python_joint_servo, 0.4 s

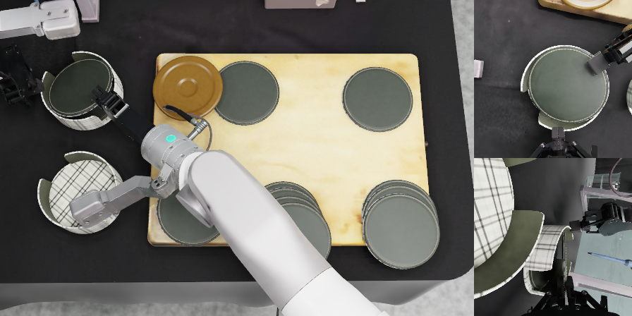R joints 23 29 -47 -88 -57 -9 15, 488 23 55, 59 71 -38, 24 29 93, 3. L joints -72 30 83 -66 -16 45 -59, 512 127 44, 7 -25 -97, -96 -27 0, 0. Camera 157 -201 873, 29 3 -96, 3 -100 -2
right.servo_j([0.395, 0.507, -0.828, -1.543, -0.987, -0.155, 0.267])
right.gripper.move(0.003)
left.servo_j([-1.255, 0.516, 1.452, -1.160, -0.281, 0.783, -1.024])
left.gripper.move(0.000)

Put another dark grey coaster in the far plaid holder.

right.servo_j([0.404, 0.488, -0.840, -1.497, -0.998, -0.172, 0.241])
right.gripper.move(0.020)
left.servo_j([-1.247, 0.516, 1.454, -1.158, -0.280, 0.783, -1.018])
